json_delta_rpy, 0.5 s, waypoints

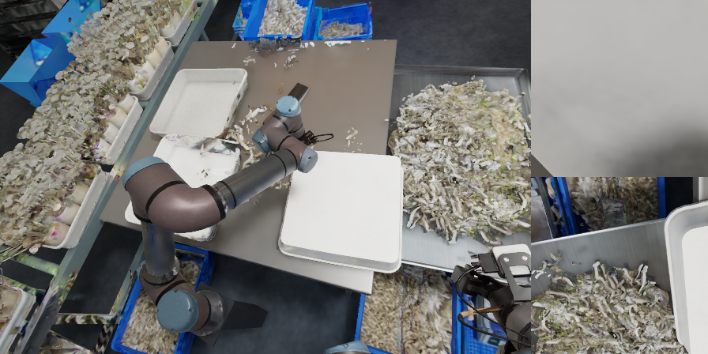R 384 -356 433, 50 3 -86, -3 100 2, 88. L 694 222 70, 0 0 -100, -86 51 0, 78. Camera 196 -136 1058, 31 40 -86, 44 -86 -24

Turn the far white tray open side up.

{"right": {"position": {"x": 89.3, "y": 14.8, "z": -109.8}, "rotation": {"roll": 31.9, "pitch": 8.0, "yaw": 14.3}}, "left": {"position": {"x": -7.8, "y": 142.6, "z": 72.2}, "rotation": {"roll": -0.2, "pitch": -1.4, "yaw": 8.6}, "grip": 0.82}}
